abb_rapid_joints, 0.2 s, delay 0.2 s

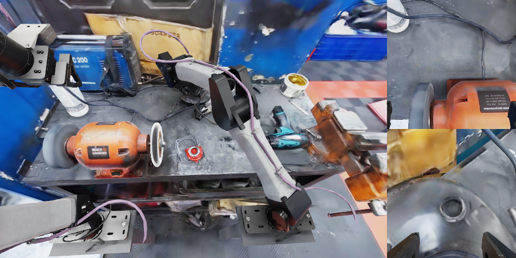R joints 33 152 133 -53 50 67, 538 -59 74, 59 -53 -61, -67 -74 1, 47. L joints 12 74 90 -79 6 11, 271 300 303, 45 -1 -89, -1 -100 1, 90. Camera -50 0 563, 57 -5 -82, -4 -100 3
T_ROB_R: MoveAbsJ [33.3,152.1,133.1,-53.4,50.3,66.8], vmax, fine, tool0;
T_ROB_R: g_MoveTo 46.7;
T_ROB_L: MoveAbsJ [12.0,74.1,89.5,-79.5,6.1,11.4], vmax, fine, tool0;
T_ROB_L: g_MoveTo 89.6;

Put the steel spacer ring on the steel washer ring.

T_ROB_R: MoveAbsJ [29.9,154.6,131.2,-45.3,48.8,61.8], vmax, fine, tool0;
T_ROB_R: g_MoveTo 45.9;
